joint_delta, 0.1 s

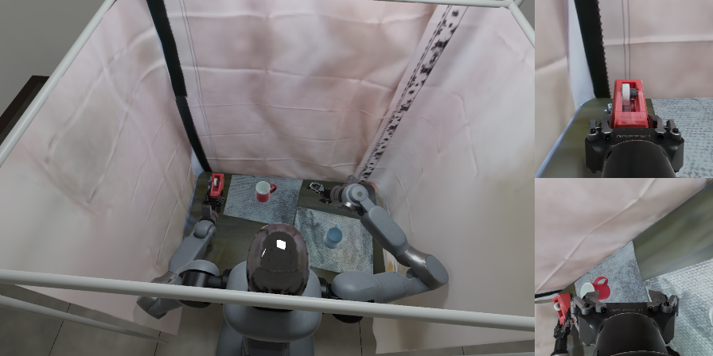R joints -22 30 -15 116 153 -16 65, 500 -158 242, 45 40 -80, -33 -75 -57, 90. L joints 75 -53 -14 -91 -40 5 -18, 587 334 44, 94 3 -34, 3 -100 0, 62. Camera -187 18 1431, 53 3 -85, 8 -100 2

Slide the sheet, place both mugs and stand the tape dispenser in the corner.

R490505513500497496508499 L496495504525504485511460
